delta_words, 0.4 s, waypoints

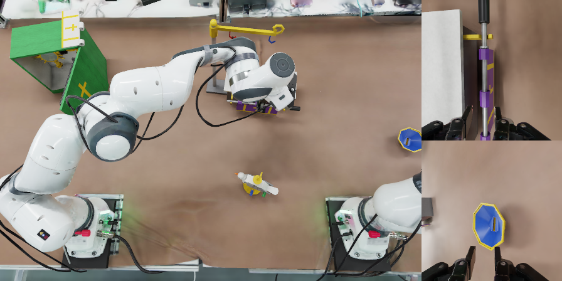R 874 925 285, -63 70 33, 65 71 -27, 26. L 172 907 470, 1 98 21, -14 21 -97, 31. Camera 1051, -2 95 32, 100 2 0

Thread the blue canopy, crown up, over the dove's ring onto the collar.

R right 17 down 29 away 7 tipnear 2 cw 3 tipleft 1 close 1 L right 0 close 1
